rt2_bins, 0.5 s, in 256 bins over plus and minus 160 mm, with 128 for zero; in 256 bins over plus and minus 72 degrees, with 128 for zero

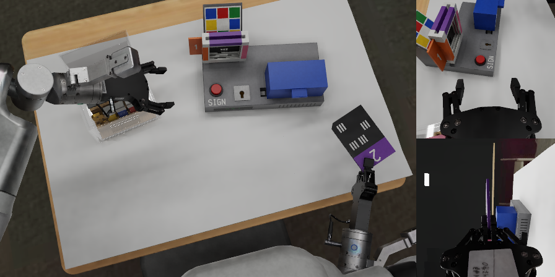R 207 -329 117, 89 -46 7, 6 -4 -100, 4. L 464 29 156, -4 -87 -50, -100 5 0, 68. Camera 116 32 1058, 24 -7 -97, -27 -96 0

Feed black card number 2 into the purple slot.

0 198 167 189 97 125 155 255 128 128 128 128 128 128 0
